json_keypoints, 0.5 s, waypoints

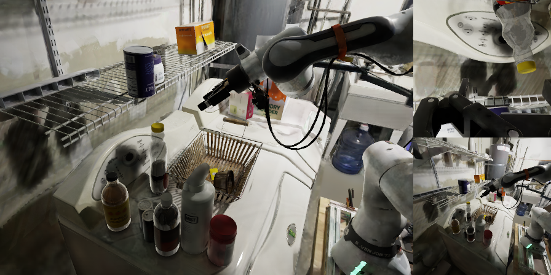R 566 -11 299, 72 27 -64, -26 96 11, 88. Camera 262 657 632, 33 -78 -53, -91 -42 6
{"arm": {"points": [480.0, -43.2, 375.9, 580.3, -62.7, 293.0, 551.7, 41.0, 304.6]}}

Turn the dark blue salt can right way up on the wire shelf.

{"arm": {"points": [567.5, -54.9, 378.0, 698.8, -53.5, 369.2, 653.3, 44.7, 370.7]}}
